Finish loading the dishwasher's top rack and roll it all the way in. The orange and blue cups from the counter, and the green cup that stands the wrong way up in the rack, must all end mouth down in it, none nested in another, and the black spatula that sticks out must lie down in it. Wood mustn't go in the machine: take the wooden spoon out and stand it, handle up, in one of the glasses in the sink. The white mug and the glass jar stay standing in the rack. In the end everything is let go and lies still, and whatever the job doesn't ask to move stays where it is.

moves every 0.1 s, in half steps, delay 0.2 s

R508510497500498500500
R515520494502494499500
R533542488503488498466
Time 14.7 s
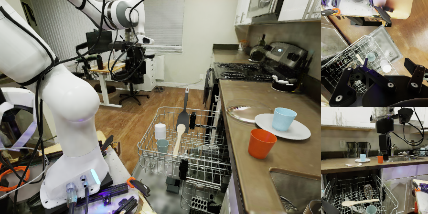C527 R467561434494599487436506577089e412461342

R549560484507480496466
R551558482505482497469
R556564479505480497479
R560568481507478496488
R566574480508474494500
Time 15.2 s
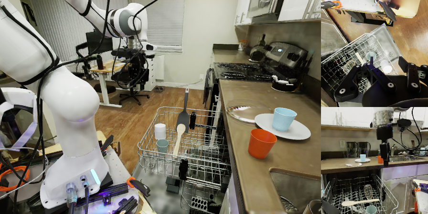C527 R472569431496599488431505572056e415460344

R552558484507480496500
R553560481507480496500
R555562482506478494500
R563570479506476494500
R551556482504480495500
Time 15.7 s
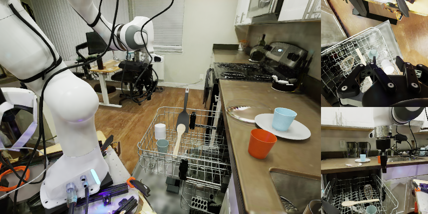C527 R481582427499600492422504562054e420459348

R554560483505480497500
R556564484507478496500
R564572481508476494500
R553558481507480496500
R553562481504480495500
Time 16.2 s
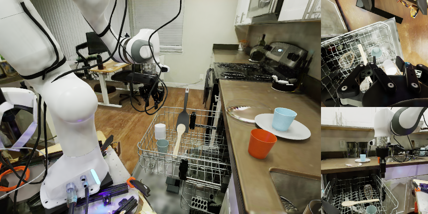C527 R489593424501600495416504554054e426458353

R556564484506478494500
R563572482506474494500
R552560484505480497500
R554564483505480497500
R556566484507478496500
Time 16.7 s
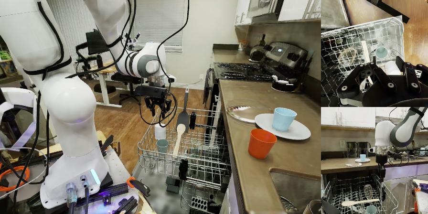C527 R498605420503600499410504543054e438459361

R565574482508476494500
R553560486504480495500
R551566487504482495500
R552572491504482495500
R557582491505482497500
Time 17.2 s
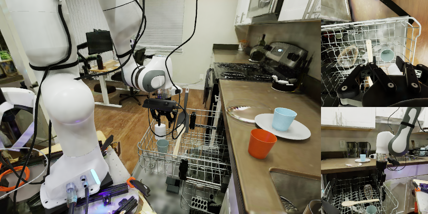C527 R505615417505600502406504534054e450462368

R557592491505486497500
R555600492503488498500
R548598496502492496500
R539576500501492497500
R536566503501494497500
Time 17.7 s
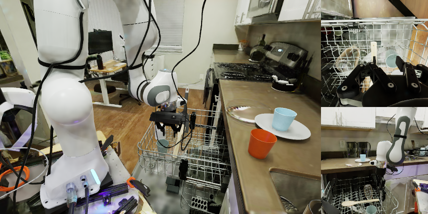C527 R512632414505600504404504528054e465470377

R532554505502494496500
R531548506502496496500
R527542504502496496500
R526536502502496496500
R524530503502496496500
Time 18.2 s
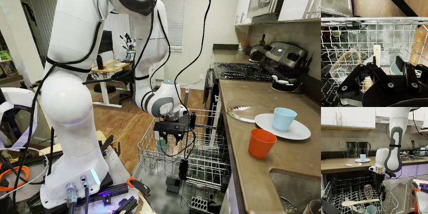C527 R514641414505600504404504527054e474477382

R524524503502494496500
R523522502502494496500
R523520502502496496500
R522520500502496496500
R520514501502496496500
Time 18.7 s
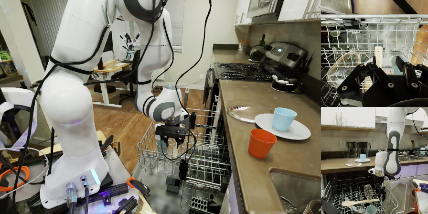C527 R516646414505600504404504527054e478481385

R518508502502496496500
R517504500502496496500
R517500500504496495500
R517500500504496495500
R514500500502496496500
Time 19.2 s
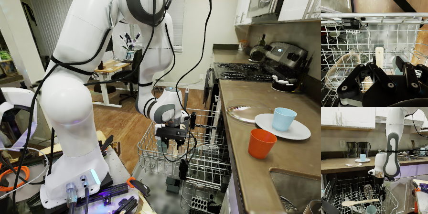C527 R516647414505600504404504527054e480482386

R512500499
R509500499
R506500501
hold
hold
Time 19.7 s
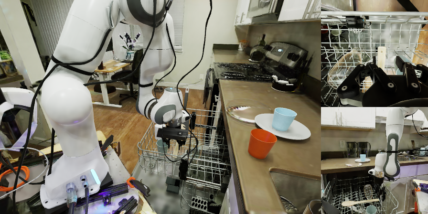C527 R518647414506600505403505525054e480483386

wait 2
R500510500
R501520502
R505546504
R509568503
R511580505
R512584507
